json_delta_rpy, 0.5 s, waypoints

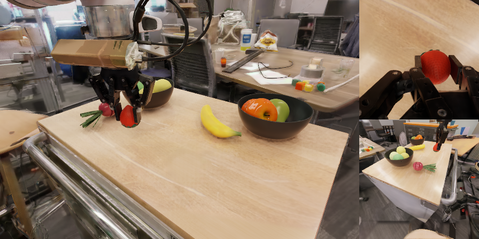R 465 -22 77, 2 0 -100, -40 92 -1, 40. Camera 207 -385 292, 68 57 -47, 63 -78 -3

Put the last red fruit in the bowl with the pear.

{"arm": {"position": {"x": 126.6, "y": -143.7, "z": 40.3}, "rotation": {"roll": -3.9, "pitch": -3.0, "yaw": 22.9}, "grip": 0.01}}
